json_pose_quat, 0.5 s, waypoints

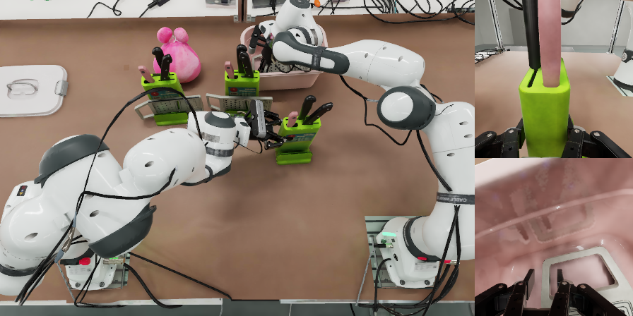R 669 -62 22, -8 30 -95, 96 -22 -15, 33. L 352 -141 136, 8 -94 -34, -100 -7 -2, 49. Camera -45 29 1035, 32 1 -95, -1 -100 -1
{"right": {"position": [0.669, -0.062, 0.022], "rotation": [0.144, -0.780, -0.606, -0.060], "gripper": 0.033}, "left": {"position": [0.352, -0.141, 0.136], "rotation": [0.385, 0.597, -0.561, 0.425], "gripper": 0.049}}

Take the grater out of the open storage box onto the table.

{"right": {"position": [0.670, -0.063, 0.021], "rotation": [0.144, -0.782, -0.603, -0.061], "gripper": 0.000}, "left": {"position": [0.350, -0.142, 0.135], "rotation": [0.390, 0.599, -0.559, 0.421], "gripper": 0.009}}
